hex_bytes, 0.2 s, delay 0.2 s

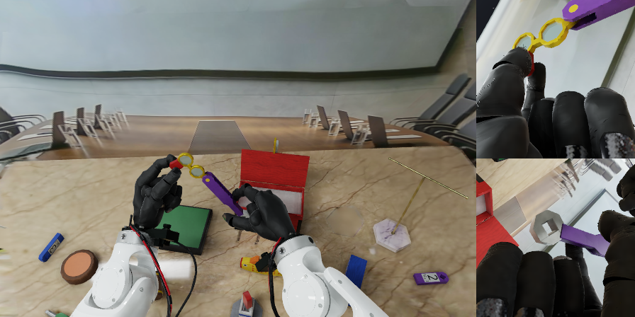R -24 559 405, -97 2 25, -25 0 -97, 31, tips 5 -126 189, 8 -167 190, -3 -130 114, 11 -124 105, 25 -126 96. L -129 449 433, 52 -84 16, 1 19 98, 4, tips -3 148 195, -8 151 181, -25 138 99, -4 131 97, 12 130 94. Camera 810, -1 71 70, 100 2 0

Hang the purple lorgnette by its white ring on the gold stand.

79B7F68717327C487EA498008008008008008008008008008008008008008008007CF8018638D68AE7B9FFF800800800800800800800800800800800800800800800
